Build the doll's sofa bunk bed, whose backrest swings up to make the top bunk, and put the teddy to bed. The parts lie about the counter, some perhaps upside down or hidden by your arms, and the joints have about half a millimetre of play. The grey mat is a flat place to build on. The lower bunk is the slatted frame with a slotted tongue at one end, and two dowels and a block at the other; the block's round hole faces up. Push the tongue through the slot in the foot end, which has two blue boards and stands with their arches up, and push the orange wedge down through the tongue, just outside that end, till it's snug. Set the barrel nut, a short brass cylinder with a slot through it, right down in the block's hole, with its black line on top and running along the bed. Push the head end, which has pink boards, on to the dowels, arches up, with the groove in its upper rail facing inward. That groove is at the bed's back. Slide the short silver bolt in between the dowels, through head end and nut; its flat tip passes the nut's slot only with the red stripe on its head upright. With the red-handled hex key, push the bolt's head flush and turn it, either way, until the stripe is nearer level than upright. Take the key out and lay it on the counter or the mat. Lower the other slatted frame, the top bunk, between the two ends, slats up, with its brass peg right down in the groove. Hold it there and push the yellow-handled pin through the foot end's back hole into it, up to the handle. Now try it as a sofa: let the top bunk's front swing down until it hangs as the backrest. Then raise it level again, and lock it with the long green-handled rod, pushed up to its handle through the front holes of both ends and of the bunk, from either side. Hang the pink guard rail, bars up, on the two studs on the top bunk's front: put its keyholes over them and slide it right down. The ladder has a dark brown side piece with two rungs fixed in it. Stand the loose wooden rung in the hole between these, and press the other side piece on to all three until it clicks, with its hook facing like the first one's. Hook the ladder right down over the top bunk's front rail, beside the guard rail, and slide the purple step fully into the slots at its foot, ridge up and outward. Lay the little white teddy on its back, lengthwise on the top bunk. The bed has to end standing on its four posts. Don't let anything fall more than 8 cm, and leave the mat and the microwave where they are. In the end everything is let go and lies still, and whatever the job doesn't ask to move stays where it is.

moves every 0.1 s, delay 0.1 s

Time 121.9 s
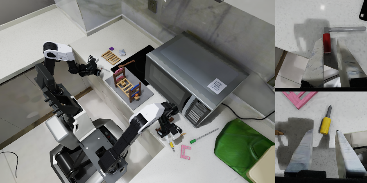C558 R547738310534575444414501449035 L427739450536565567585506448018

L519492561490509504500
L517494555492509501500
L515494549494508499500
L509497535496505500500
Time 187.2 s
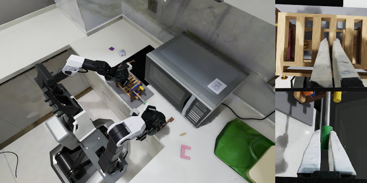C558 R511713360491532594537413533016 L484713402548577542566500425008

R495502505
R495502505
R494502506
R495502505
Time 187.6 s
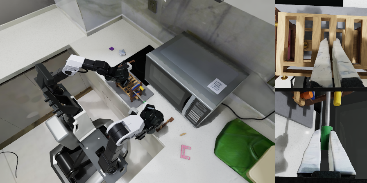C558 R510713362491532594537413533016 L484713402548577542566500425008

R495502505
R495502506
R494502506
R495502506
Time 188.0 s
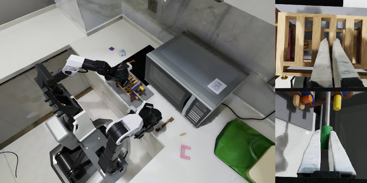C558 R508713364491532594537413533016 L484713402548577542566500425008

R495502506
R495502505
R495502505
R495502506
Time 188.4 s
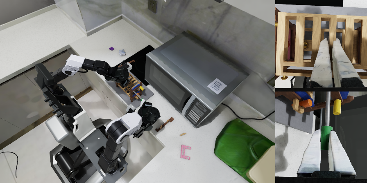C558 R506713366491532594537413533016 L484713402548577542566500425008

R495502506
R495502506
R495502506
R495502505
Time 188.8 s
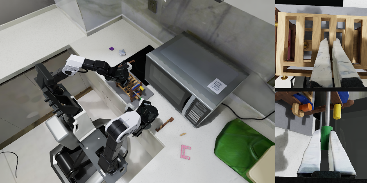C558 R504713368491532594537413533016 L484713403548577542566500425008

R495502505
R495502505
R495502505
R495502506
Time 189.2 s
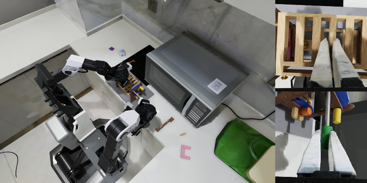C558 R503713369491532594537413533016 L484713403548577542566500425008

R494501506
R495501506
R495501506
R495501507
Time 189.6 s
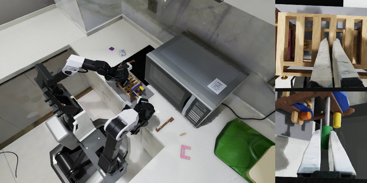C558 R501713371491532594538413533016 L484713403548577542566500425008

R495502506
R495502506
R495501507
R495501507
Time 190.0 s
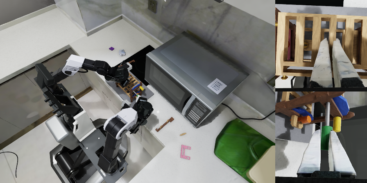C558 R500713373491532594538413533016 L484713403548577542566500425008

R495501507
R495501507
R495501507
R497501505
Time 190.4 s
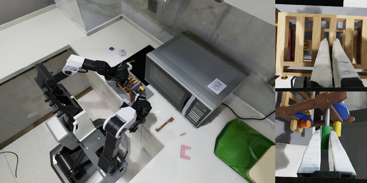C558 R498713375491532594538414533016 L484713403548577542566500425008

R498501503
R500502502
R500502501
R500501501
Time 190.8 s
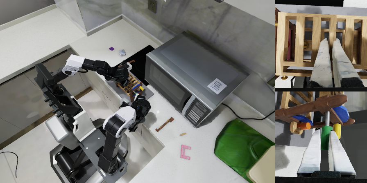C558 R497713376491532594538414533016 L484713403548577542566500425008

hold
hold
L500500500500500500514
L500500500500500500505
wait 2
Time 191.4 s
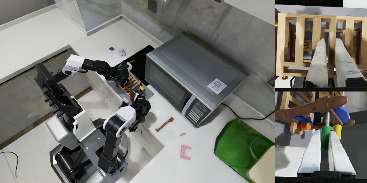C558 R497713376490532594538414533016 L484713403548577542566499425014

hold
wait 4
L496492496
L492484492
L486473493497501499500
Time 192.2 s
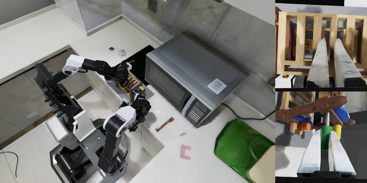C558 R497713376490532594538414534016 L482712402546578542567501426013

L484463495493503496500
L471457506482505492488
L459459517473507490488
L453469528470509488500
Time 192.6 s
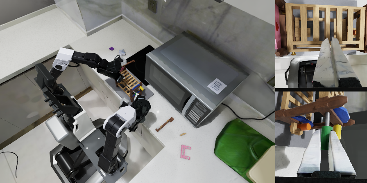C558 R497713376490532594538414534016 L475700400554581523560481422002

L455481529470511485500
L465501530473513483500
L474514532476513481500
L488532534480514479500
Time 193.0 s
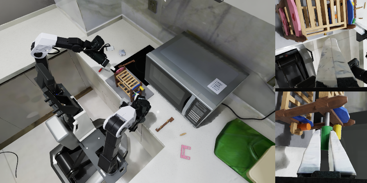C558 R497713376490532594538414534016 L462691408572566477534438429000

L497544535483516479500
L502553531487513484500
L504554526490510488500
L507538511494507492500
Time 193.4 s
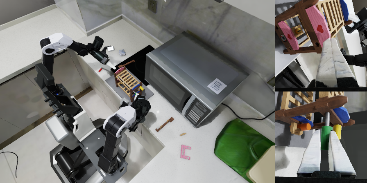C558 R497713376490532594538414534016 L462705420578536448498419441000

L511525500497504496500
L510510494
L509504493
L506501496
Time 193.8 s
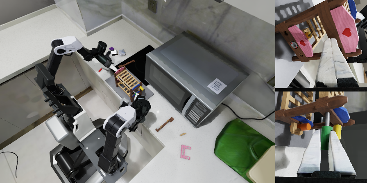C558 R497713376490532594538414534016 L465713420577529443491417446000

L504500498
L503499500
L503499500
L503499500
L503499500
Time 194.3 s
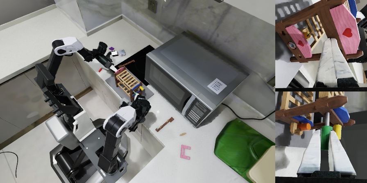C558 R497713376490532594538414534016 L465713419576529442491416446000

L502499501
hold
hold
R498500502
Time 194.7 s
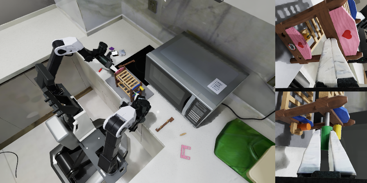C558 R497713376490532594538414534016 L466713419576529442490417446000

R496501504
R495501506
R495501506
R495501506
R495501506
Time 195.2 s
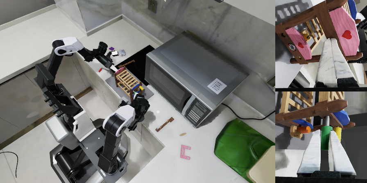C558 R496713378490532594538414534016 L466713419577529442490417446000

R494501506
R494501506
R494501506
R495501506
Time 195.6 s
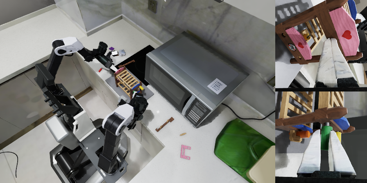C558 R494713380491532594538414533016 L466713419577529442490417446000

R496501504
R498501502
R499501501
R499501501
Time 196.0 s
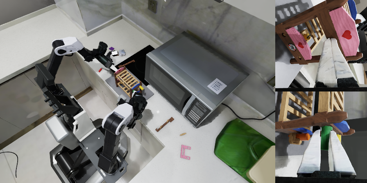C558 R493713381491532594538414533016 L466713420577529443491417446000

R499501501
R499501501
R499501501
hold
R500501500
R500501499
R500501499500500500514 L493499505501499499500
R500501499500500500512 L486497511
R500501498500500500510 L486504518507494501500
R501501498 L487512524512488503500
R502497489 L489521525518483504500
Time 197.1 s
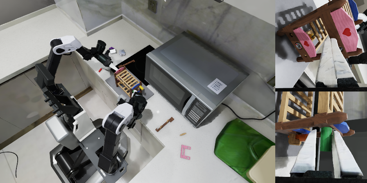C558 R493713381490532594537413533026 L464714425581533452493423436000

R503494481 L489525528523480504500
R509489474499505503500 L488529530526478506538
R514485473499509505500 L488531532527478507538
R523491471497517511500 L488532530527479508529
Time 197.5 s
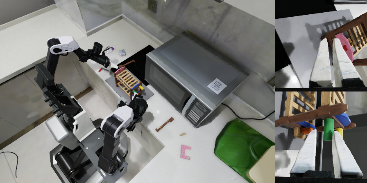C558 R495712375492534594541415534026 L462722438588546489517448416019

R529499470496524516500 L488532530527478509510
R534507467495528518500 L488532525524481511500
R535510465494530519500 L489530521521484511500
R537512464495531520500 L491523517515488508500
